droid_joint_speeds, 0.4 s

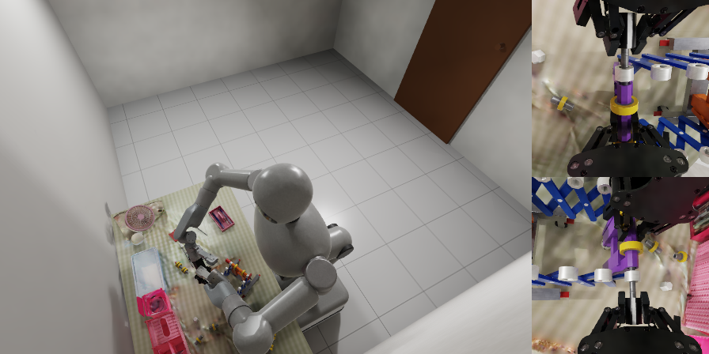R joints 56 46 -90 -77 12 -25 44, 385 -96 143, -6 72 -69, 83 42 37, 18. L joints -88 9 124 -90 -116 45 22, 345 -14 142, 5 -11 -99, -89 -46 0, 15. Camera 327 463 1615, -26 -56 -79, -90 43 0

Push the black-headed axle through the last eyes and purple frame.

[0.00, -0.01, 0.00, 0.01, 0.00, -0.01, 0.00, 0.83, 0.00, 0.00, 0.00, 0.00, 0.00, 0.00, 0.00, 1.00]
